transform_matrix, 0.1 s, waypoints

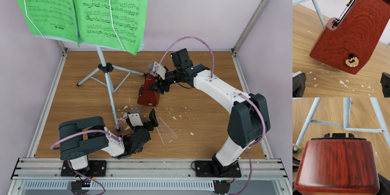R 345 2 197, 13 81 -57, 98 -18 -3, 60. L 244 29 96, 97 -19 -16, -10 -88 46, 89. Camera -110 18 847, 50 0 -86, 1 -100 0
right matrix: 0.124 0.984 0.132 0.345 0.555 -0.178 0.813 0.002 0.823 -0.028 -0.567 0.197; gripper: 0.060
left matrix: 0.224 -0.096 0.970 0.244 0.429 -0.884 -0.187 0.029 0.875 0.458 -0.157 0.096; gripper: 0.089

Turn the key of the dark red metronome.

right matrix: 0.139 0.976 0.167 0.350 0.562 -0.217 0.798 0.000 0.815 -0.017 -0.579 0.193; gripper: 0.049
left matrix: 0.200 -0.128 0.971 0.249 0.452 -0.867 -0.207 0.017 0.869 0.481 -0.115 0.095
